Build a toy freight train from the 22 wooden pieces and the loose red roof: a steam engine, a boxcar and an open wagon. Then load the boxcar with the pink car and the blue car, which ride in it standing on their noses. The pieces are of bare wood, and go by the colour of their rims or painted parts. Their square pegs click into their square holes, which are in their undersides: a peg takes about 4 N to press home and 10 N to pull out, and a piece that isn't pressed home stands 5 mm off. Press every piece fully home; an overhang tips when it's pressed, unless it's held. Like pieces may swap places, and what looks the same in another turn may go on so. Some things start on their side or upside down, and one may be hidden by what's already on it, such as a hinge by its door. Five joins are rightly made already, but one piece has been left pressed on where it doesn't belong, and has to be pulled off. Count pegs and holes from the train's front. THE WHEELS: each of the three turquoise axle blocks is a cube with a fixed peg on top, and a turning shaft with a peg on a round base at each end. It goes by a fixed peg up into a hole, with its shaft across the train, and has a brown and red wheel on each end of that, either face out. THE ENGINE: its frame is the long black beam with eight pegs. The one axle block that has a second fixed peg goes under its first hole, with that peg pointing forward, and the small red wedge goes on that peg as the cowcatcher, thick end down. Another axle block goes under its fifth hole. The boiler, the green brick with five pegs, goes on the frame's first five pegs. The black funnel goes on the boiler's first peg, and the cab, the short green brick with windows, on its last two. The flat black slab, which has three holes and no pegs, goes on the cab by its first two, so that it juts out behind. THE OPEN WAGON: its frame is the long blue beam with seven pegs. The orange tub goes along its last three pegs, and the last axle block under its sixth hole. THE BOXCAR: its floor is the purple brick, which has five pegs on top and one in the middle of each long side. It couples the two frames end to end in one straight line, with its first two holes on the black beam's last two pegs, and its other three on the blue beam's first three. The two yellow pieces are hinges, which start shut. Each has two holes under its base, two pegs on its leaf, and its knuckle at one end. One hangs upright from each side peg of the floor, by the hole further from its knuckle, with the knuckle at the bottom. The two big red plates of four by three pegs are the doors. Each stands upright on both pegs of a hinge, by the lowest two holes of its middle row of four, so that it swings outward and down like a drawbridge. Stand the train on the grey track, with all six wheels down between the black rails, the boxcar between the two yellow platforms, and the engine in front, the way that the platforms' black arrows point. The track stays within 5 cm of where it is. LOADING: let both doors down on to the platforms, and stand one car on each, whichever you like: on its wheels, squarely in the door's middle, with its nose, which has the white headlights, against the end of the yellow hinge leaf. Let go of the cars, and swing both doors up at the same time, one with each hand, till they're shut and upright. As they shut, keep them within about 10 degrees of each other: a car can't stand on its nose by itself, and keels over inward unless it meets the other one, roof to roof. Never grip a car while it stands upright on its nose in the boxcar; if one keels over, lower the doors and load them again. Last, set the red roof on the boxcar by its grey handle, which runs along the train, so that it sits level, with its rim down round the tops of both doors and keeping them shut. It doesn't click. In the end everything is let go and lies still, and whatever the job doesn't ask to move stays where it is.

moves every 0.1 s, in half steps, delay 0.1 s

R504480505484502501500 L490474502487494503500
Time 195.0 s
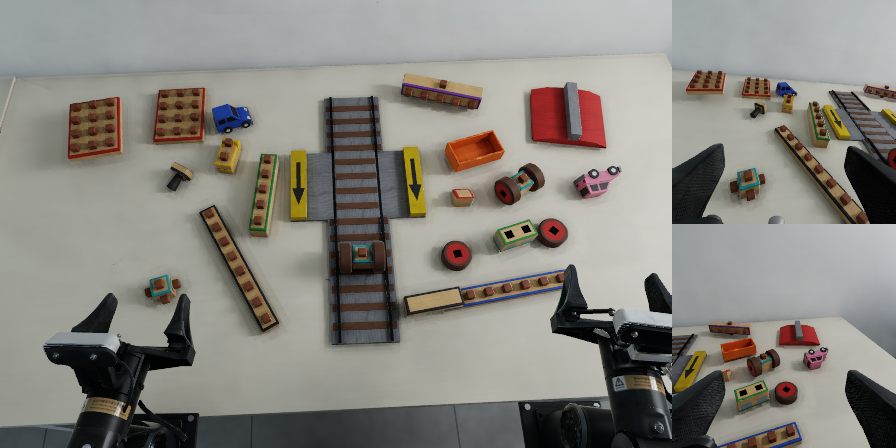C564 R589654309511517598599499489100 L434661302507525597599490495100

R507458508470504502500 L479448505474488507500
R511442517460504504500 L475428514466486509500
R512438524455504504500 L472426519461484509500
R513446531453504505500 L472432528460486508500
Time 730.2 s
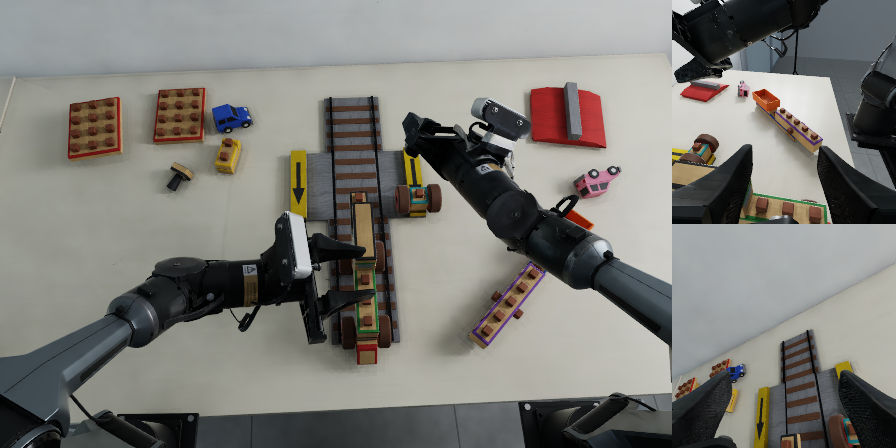C564 R537650362476541588583556496088 L509652308595525517517500402055

R578514488505532491500
R574514487503530490500
R576518483502530488500
R578522480498530486500
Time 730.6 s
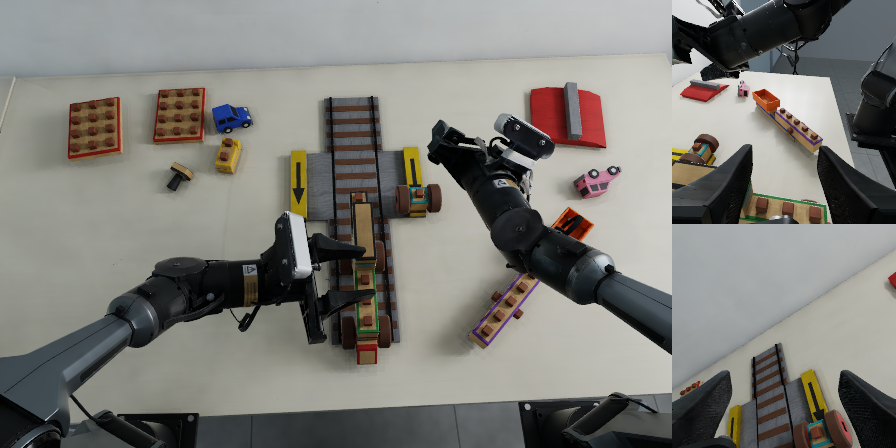C564 R547653360491541591584552484088 L509652308595525517517500402055

R574522479498528486500
R576524474497528485500
R576526470496528482500
R572524470493526483500
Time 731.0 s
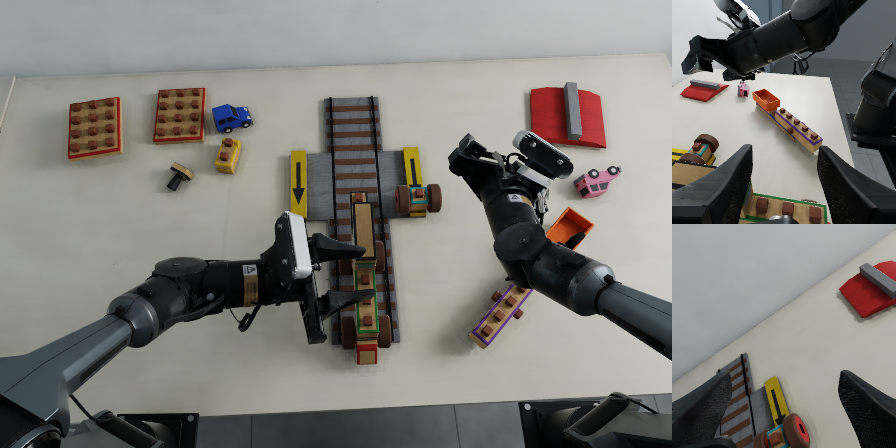C564 R561660356511545589585542468088 L509652308595525517517500402055

R574524466491526482500
R574528462490526479500
R568526463492524480500
R569526459490524479500
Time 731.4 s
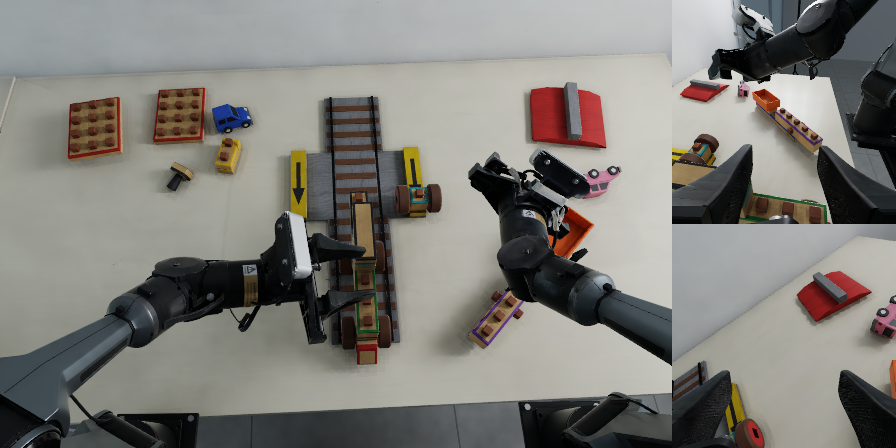C564 R572665350528547584583532454088 L509652308595525517517500402055

R570528455487524477500
R562528458486522479500
R564530454484522478500
R563532452483522476500
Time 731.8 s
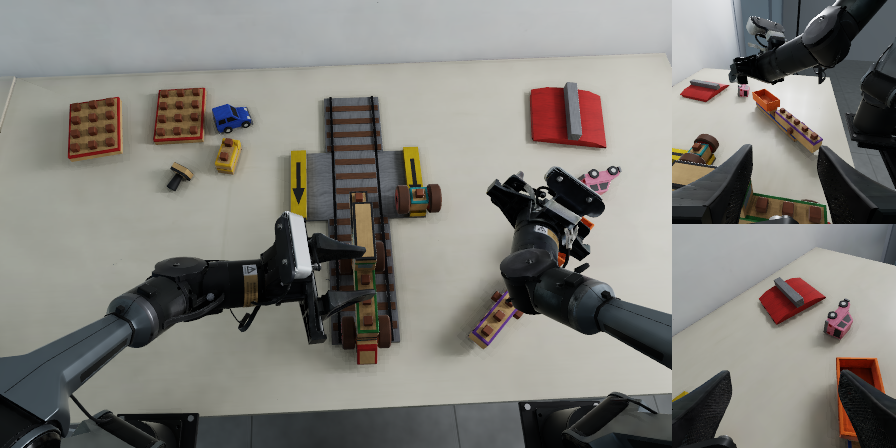C564 R580669345541549577580521444088 L509652308595525517517500402055

R557530455482520477500
R550530460483516480500
R543530468485514481500
R539528473486512484500
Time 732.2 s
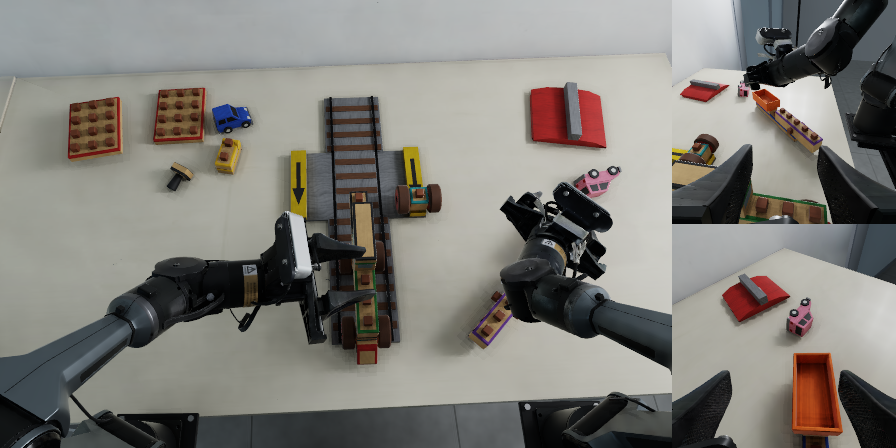C564 R588674338553551568576507435088 L509652308595525517517500402055

R534524477489510486500
R527516482492508489500
R523516490495508493500
R518514496498506495500
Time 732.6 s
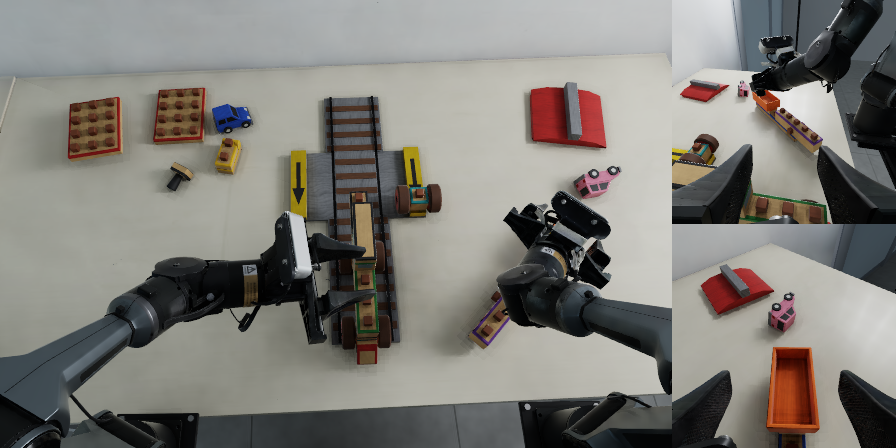C564 R591677336557551564575500433088 L509652308595525517517500402055

R516516499
R514516503
R516514504
R514514503
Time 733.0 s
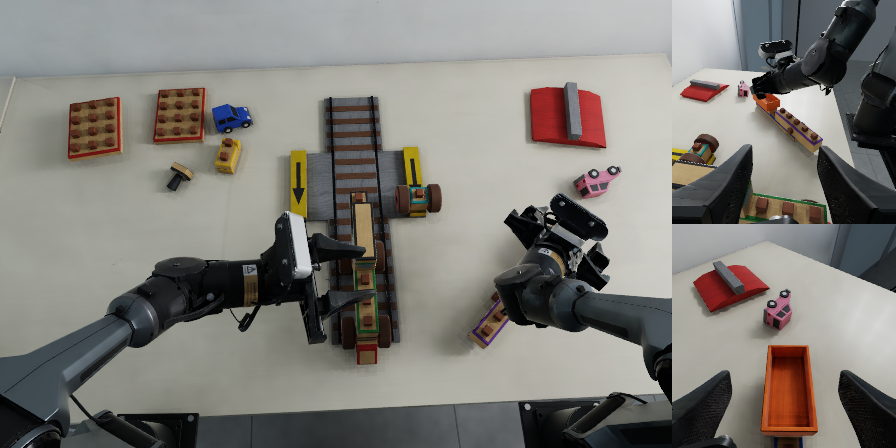C564 R592679337558551564574500433088 L509652308595525517517500402055

R511512501
R509508500
R508504497
R506504497
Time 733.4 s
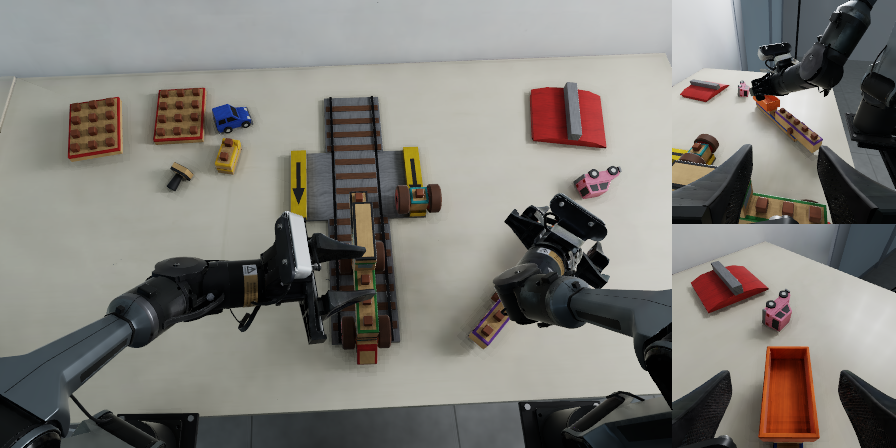C564 R592680337559550564574500432088 L509652308595525517517500402055

R506504497
R506504497
R506504497
R506504497
R506504497
R506504497
R505504498
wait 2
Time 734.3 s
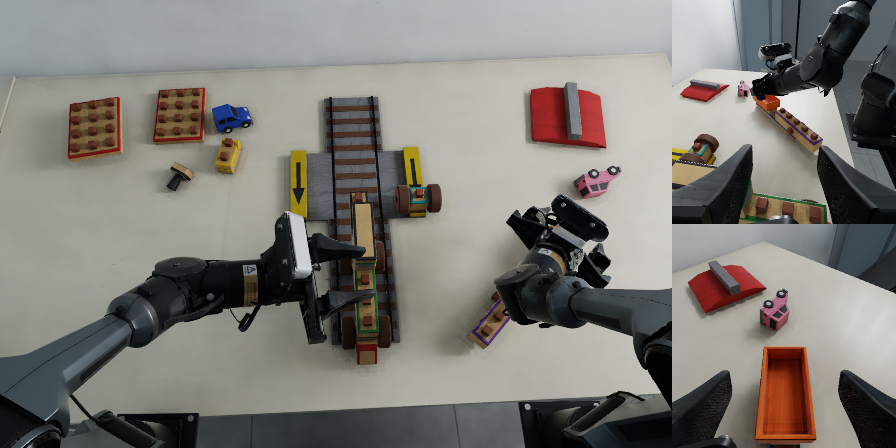C564 R593681337559550563573499432088 L509652308595525517517500402055

hold
hold
R504516505499498502488
R509528509499500502488
R511532513502500501493
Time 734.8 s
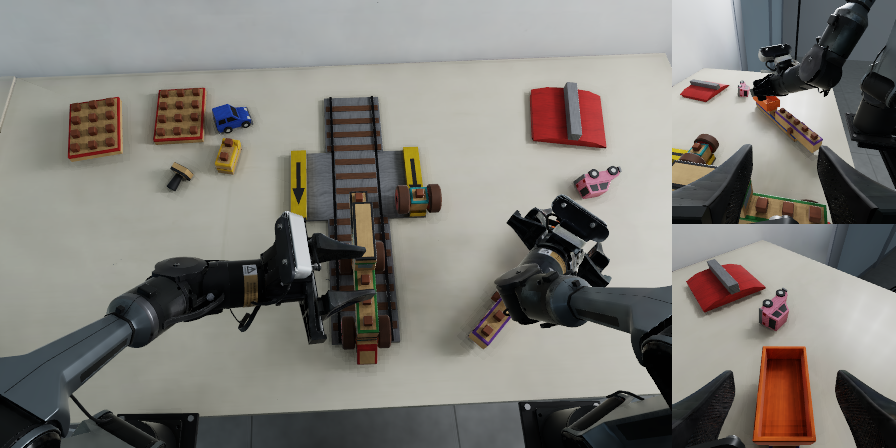C564 R594684338559551563573499432077 L509652308595525517517500402055

R506522510
R506518510
R504516509
R507516508
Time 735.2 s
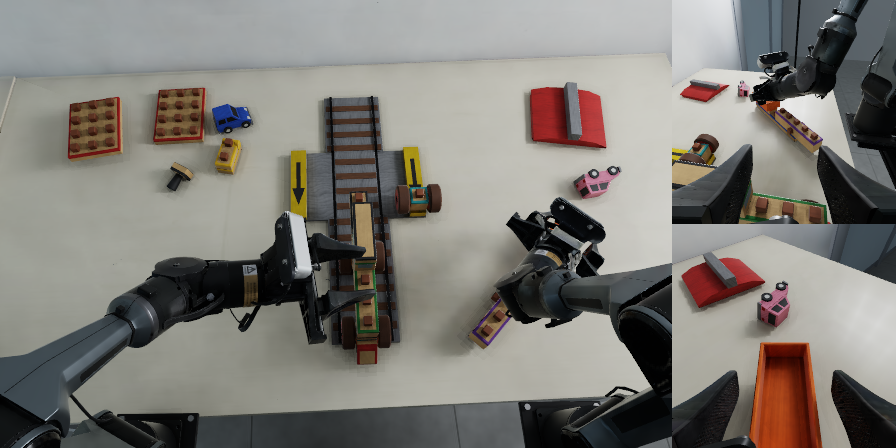C564 R595687339559550563573500432077 L509652308595525517517500402055

R505514507
R506514505
R506514505
R506512505
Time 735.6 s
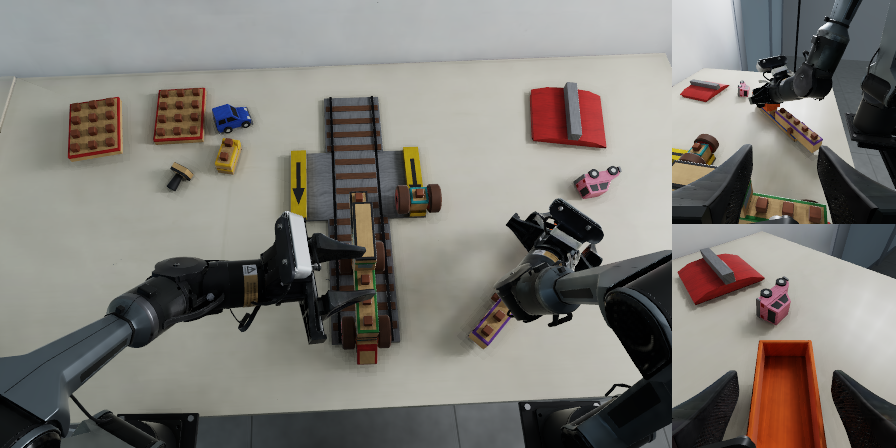C564 R596690340559550563574500432077 L509652308595525517517500402055

R504506505
hold
hold
hold
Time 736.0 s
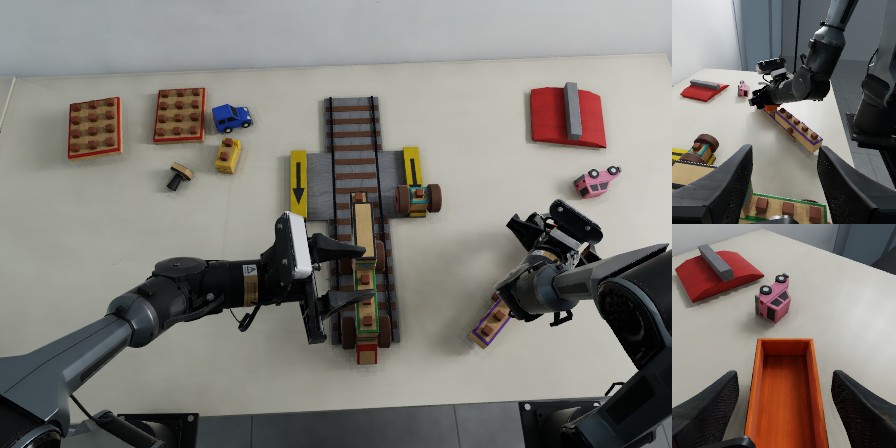C564 R597691341558550563574500432077 L509652308595525517517500402055

hold
R500498500501500498460
R500498500501500498460
R500496500501500498460
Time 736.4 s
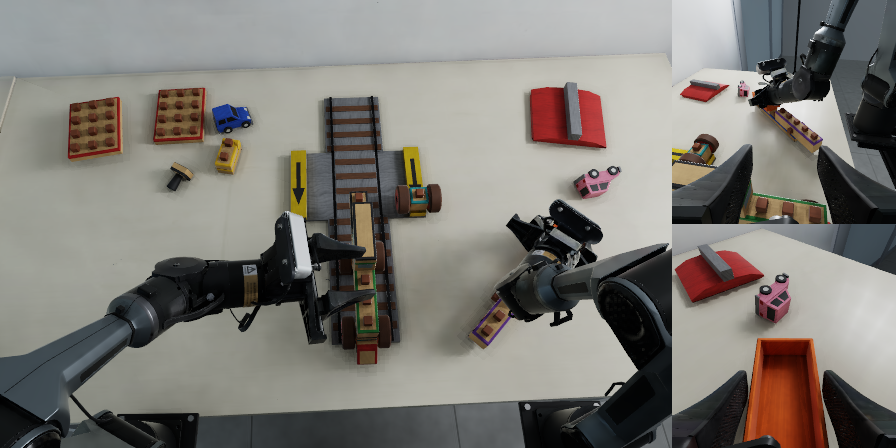C564 R597691341559551563574500432051 L509652308595525517517500402055

R500496500501500498460
R500496500501500498460
R500496500501500498460
hold
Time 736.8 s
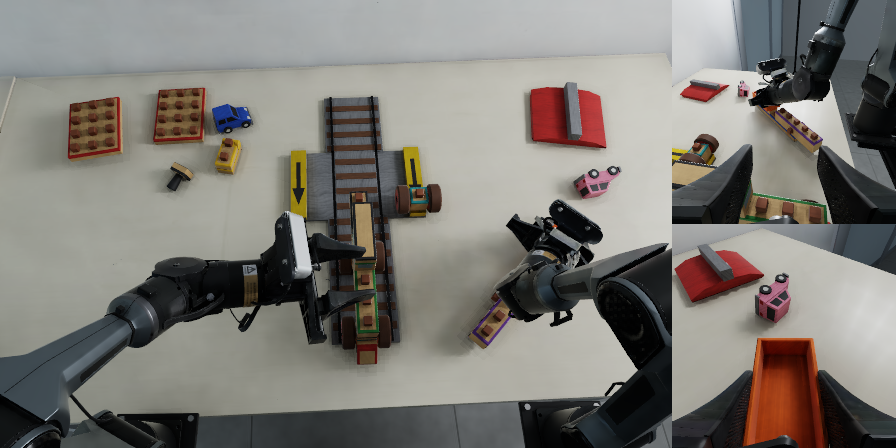C564 R597691340559550563573500432051 L509652308595525517517500402055

hold
hold
hold
hold
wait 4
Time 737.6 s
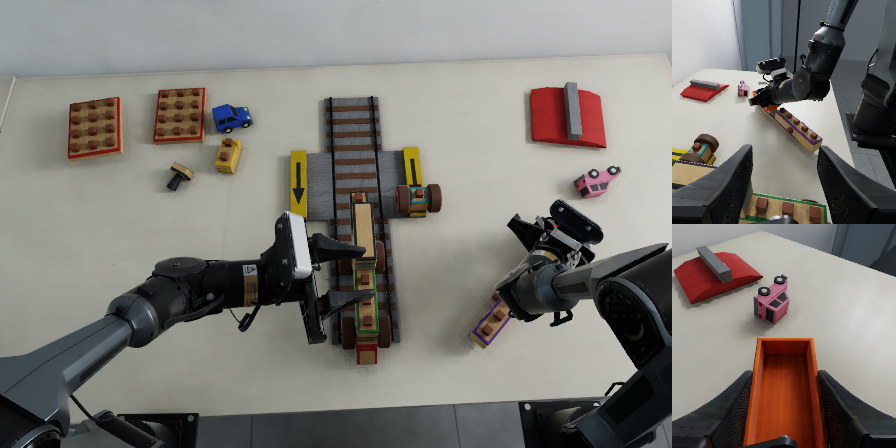C564 R597691340559550563573500432051 L509652308595525517517500402055

R495470504499498502490 L487490525507492504500
R489442508 L475480548513486505500
R485430512499494502490 L469476560518482505500
R459446531497484505490 L463492567513478509500
R436464546496474507490 L459508571510476512500
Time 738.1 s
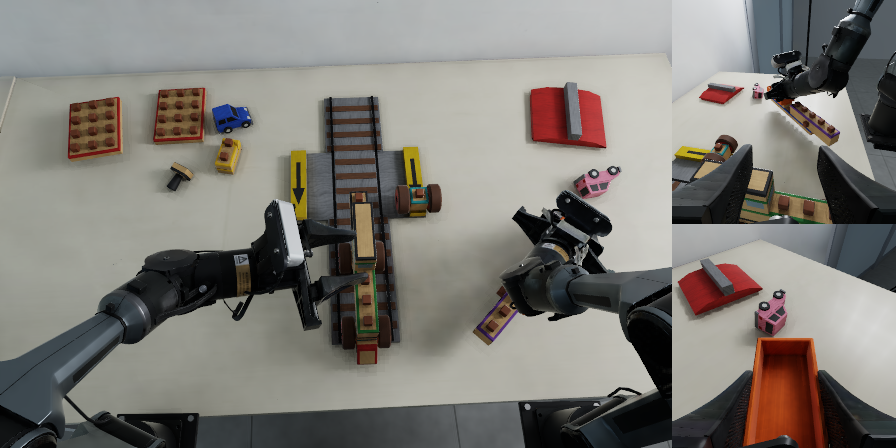C564 R595682342558550564575498434051 L504649317593525528527506404055

R421476556495470509490 L458518573506476514500
R414478557498468508490 L457532570502478514500
R411476555498466508490 L458546568496480516500
R412476553498466508490 L458552564494482517500
